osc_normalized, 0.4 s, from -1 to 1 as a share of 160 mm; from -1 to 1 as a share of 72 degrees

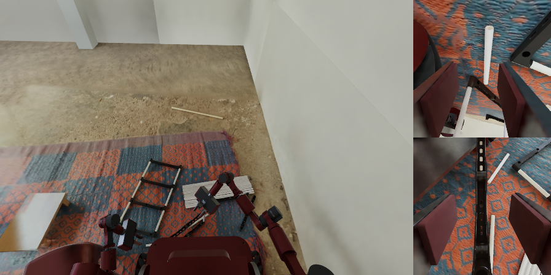R 423 11 270, -41 53 -74, 79 61 0, 44. L 312 380 112, -11 -51 -85, 98 8 -17, 33. Camera -50 1 1460, 68 -4 -73, -3 -100 3

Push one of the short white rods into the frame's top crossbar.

[-0.117, 0.152, -0.180, 0.000, -0.002, -0.001, 0.03, 0.010, -0.094, -0.339, -0.002, 0.000, 0.006, 0.35]
